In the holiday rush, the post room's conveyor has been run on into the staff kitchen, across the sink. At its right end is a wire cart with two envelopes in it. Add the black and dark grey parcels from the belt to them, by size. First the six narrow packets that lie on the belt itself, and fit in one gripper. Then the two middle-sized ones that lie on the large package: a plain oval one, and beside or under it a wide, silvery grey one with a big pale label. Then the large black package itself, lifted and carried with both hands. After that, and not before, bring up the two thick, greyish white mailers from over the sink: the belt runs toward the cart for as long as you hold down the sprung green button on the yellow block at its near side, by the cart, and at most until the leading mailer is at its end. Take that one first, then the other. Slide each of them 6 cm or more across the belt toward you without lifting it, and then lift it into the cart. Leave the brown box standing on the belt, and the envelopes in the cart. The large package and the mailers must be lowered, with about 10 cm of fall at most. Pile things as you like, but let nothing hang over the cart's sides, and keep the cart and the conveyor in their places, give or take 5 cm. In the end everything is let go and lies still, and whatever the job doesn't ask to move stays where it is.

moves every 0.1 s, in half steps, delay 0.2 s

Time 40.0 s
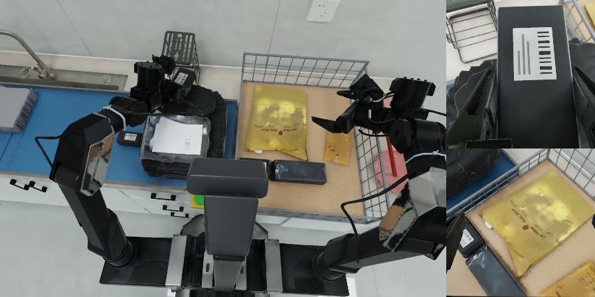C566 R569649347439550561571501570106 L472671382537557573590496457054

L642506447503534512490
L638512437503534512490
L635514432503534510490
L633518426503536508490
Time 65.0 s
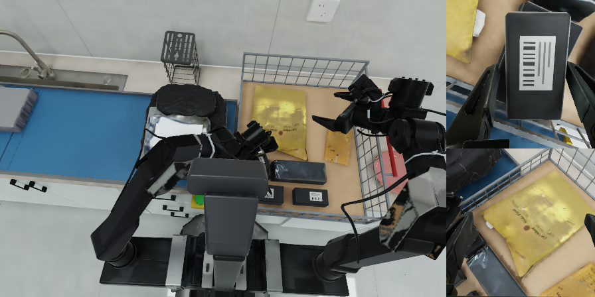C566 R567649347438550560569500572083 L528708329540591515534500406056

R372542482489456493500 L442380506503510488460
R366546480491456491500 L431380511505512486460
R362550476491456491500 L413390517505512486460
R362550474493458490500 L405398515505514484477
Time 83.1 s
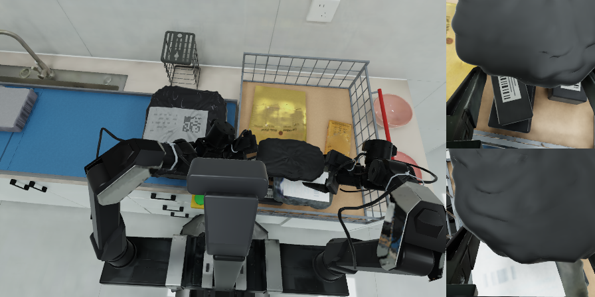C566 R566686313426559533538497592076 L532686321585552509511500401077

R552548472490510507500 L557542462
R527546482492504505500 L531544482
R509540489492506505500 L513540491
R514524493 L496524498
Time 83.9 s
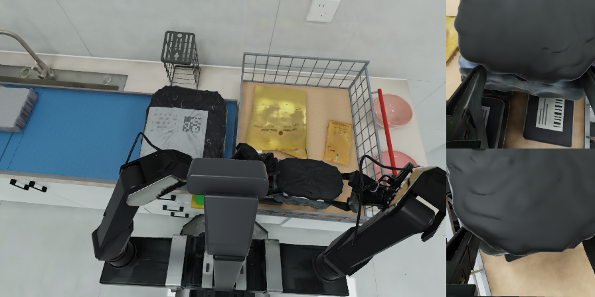C566 R583698304427559535542499591076 L544698312585553509510500401077

R528502494 L484498505
R516502495 L490504503
R506502498 L496504500
hold
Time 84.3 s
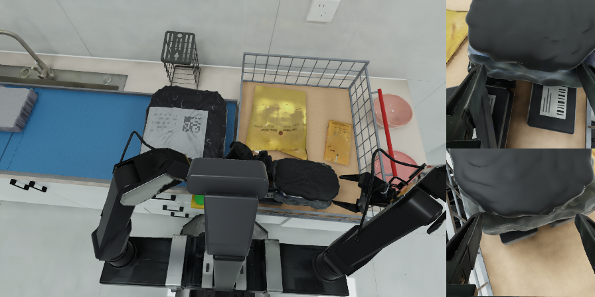C566 R589698304427558535543500590076 L541697313585552509511500401077

hold
R512484493 L484488499
R523468486498500498500 L468474498
R522448498499508486500 L438452505500502502500
R515432511502514474500 L419440510500504506500
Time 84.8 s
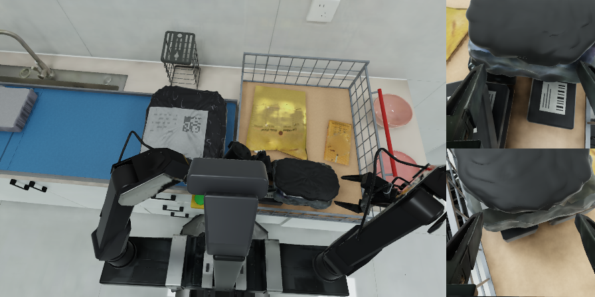C566 R590696303427559534542500591076 L539696313585552509511500401077

R467432537512508471511 L396446526501504512460
R424444558520504472511 L382454535501506516460
R395454564521478480506 L375470544497504518460
R386456561517458489500 L377474547497502516460
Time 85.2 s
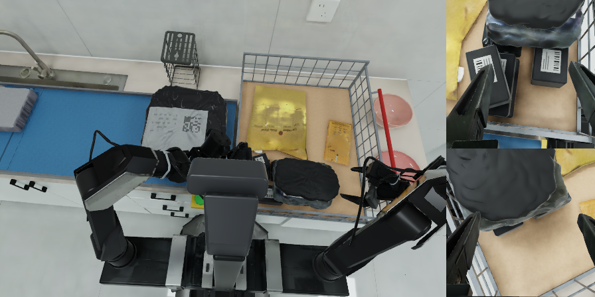C566 R589685308439567541552495585083 L522687315582557505505501400055

R389484565504452494500 L378476551497496514468
R391502570498450494500 L378480551497494512485
R389516571498460500500 L378484553497490510500
R387518571500470504500 L378488555497484510500
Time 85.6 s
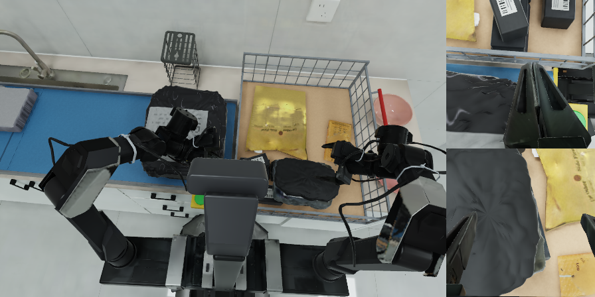C566 R566679322434570528525486596086 L494683324574567501502499400000

R385518565504478504500 L376490554499480510500
R383518565508484505500 L378492551499480508500
R384522561512488503500 L375494550498478504500
R384526559514490499500 L375496550498476504500
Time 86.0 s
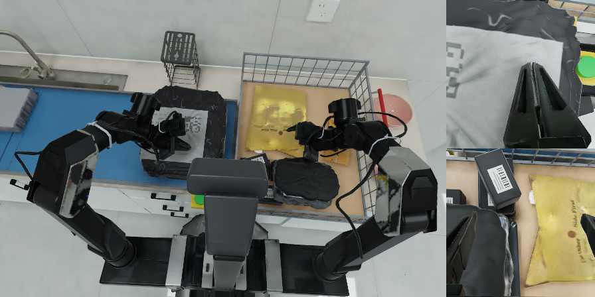C566 R546681335429568520513484598086 L473682332570572505510498401000

R395534548514492495500 L373504548498476502500
R407540541512494495500 L373506546500476498500
R436536525506498496500 L371512544499476492500
R455528515504498498500 L371516544501476490500
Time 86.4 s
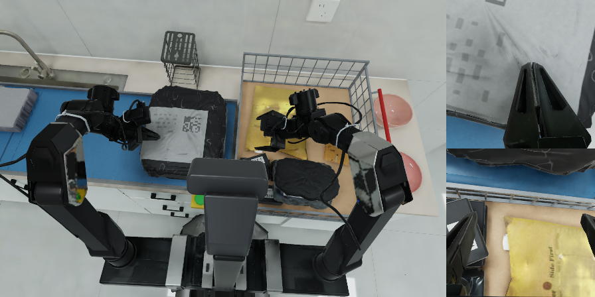C566 R526686346429567523507474596086 L449681341568572515523499403000

R479516508 L387528543503478488500
R492506503 L403534541505480486500
L434534531503486488500
L456532523501490492500
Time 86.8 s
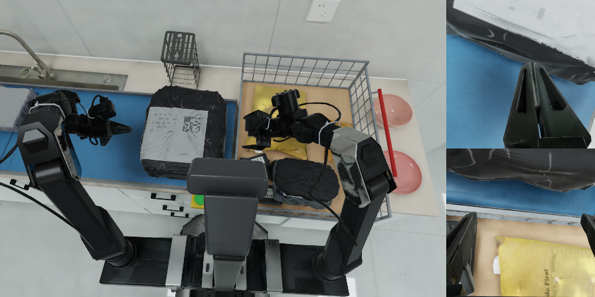C566 R518690349430567524505471596086 L426684349571566527536500407000

L481518511502496496500
L492506505
hold
hold
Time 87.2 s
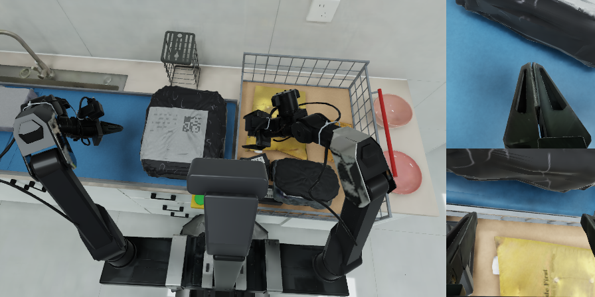C566 R518690350430567525505471595086 L418689353572562532541499409000

hold
R490516503 L511514507
R480530506 L521528510
R462558507498502498500 L543552515
R451576510 L556566520500504500500
R448572506 L557560514500506500500
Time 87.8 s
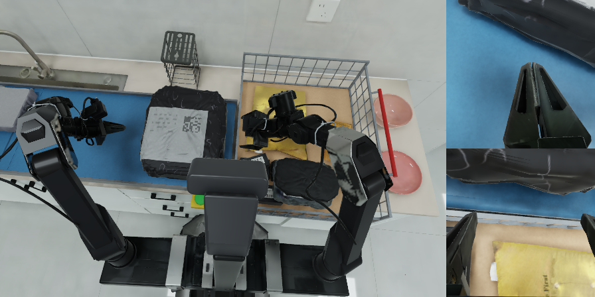C566 R516693351430566526507470595086 L420693355572561533542501409000

R454558503 L553548506
R448522500500498502500 L556526496498506498500
R440498497502494506500 L561508487498508494500
R448482496505492510500 L549498486498508494500
